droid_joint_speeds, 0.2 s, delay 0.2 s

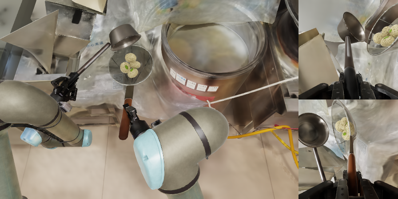R joints 120 -48 135 -250 -90 -82, 444 104 812, 83 47 -30, -33 -3 -94, 18. L joints 90 -43 131 -265 -112 247, 576 342 855, 93 -37 -5, -20 -37 -90, 24. Camera 64 -17 1681, 44 3 -90, 1 -100 -2

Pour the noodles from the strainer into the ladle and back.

[0.00, 0.00, 0.00, 0.00, 0.00, 0.00, 1.00, 0.02, 0.02, -0.03, -0.05, -0.03, 0.01, 1.00]
